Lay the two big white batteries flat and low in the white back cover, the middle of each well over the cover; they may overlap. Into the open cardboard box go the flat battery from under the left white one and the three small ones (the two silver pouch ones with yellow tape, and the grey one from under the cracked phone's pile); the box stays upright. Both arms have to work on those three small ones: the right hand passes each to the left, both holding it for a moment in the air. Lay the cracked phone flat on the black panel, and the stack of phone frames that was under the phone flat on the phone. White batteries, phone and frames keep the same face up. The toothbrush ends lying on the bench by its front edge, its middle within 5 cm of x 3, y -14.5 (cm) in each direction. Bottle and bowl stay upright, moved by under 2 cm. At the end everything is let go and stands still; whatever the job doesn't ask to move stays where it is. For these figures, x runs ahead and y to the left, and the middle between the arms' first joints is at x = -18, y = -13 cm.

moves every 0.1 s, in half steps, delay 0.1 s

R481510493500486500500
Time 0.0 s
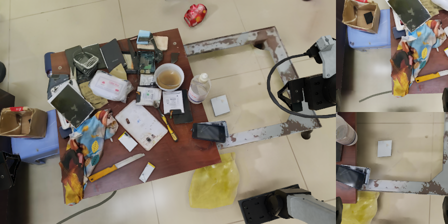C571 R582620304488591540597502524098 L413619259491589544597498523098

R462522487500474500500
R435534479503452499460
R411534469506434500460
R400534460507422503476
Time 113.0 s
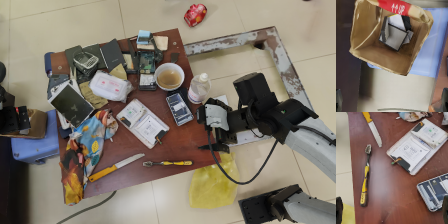C571 R526654286427568496496503600097 L386661289476597508592520533097

hold
hold
hold
hold
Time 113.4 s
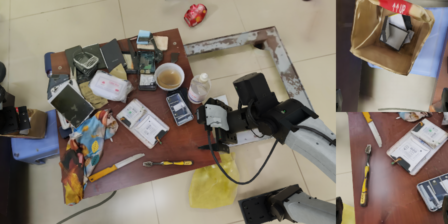C571 R526654286427568496496503600097 L385661289476597508592520533097

hold
hold
hold
hold
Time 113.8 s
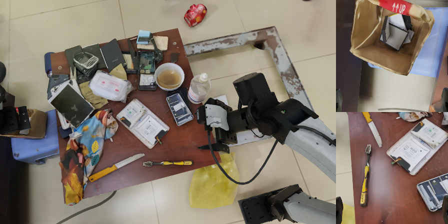C571 R526654286427568496496503600097 L385661289476597508592520533097

hold
hold
hold
hold
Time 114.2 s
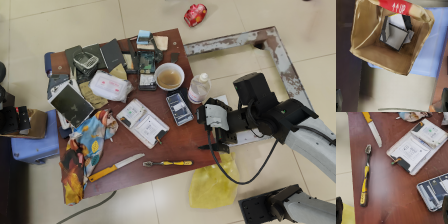C571 R526654286427568496496502600097 L385661289476597508592520533097

done
